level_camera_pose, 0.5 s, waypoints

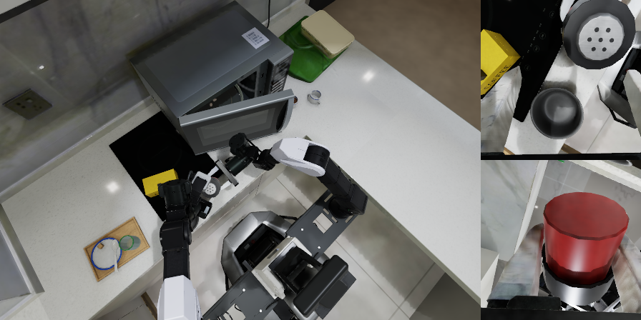R -101 812 201, -77 23 -60, 64 31 -70, 56. L -133 737 148, 11 84 53, 90 14 -40, 86. Camera 926, 0 94 34, 100 0 0
R475703300423523440564531430056 L467684287511584553590514460086

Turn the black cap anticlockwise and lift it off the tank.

R470703298425518436566527430016 L467684287510584553590514460086
